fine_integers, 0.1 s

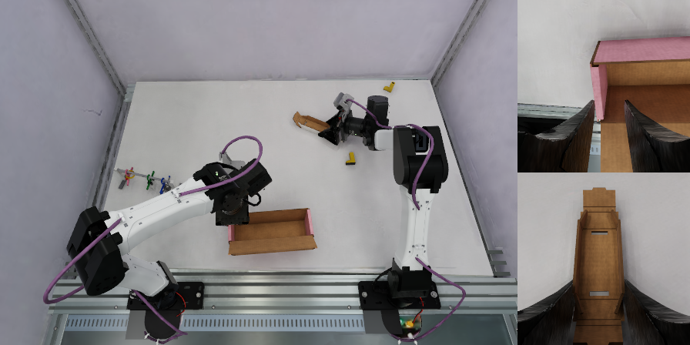R 534 -161 18, 46 84 -29, 88 -48 1, 45. L 169 120 113, 32 5 -95, 3 -100 -4, 29. Camera -167 21 946, 50 4 -87, 0 -100 -4
53359,-16057,1808,-18309,-10968,-13587,4481,16933,12018,11294,-30539,-343,-5033,2874

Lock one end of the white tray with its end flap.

53337,-16068,5072,-18426,-10907,-13477,3588,16944,12001,11293,-30543,-344,-5036,2984
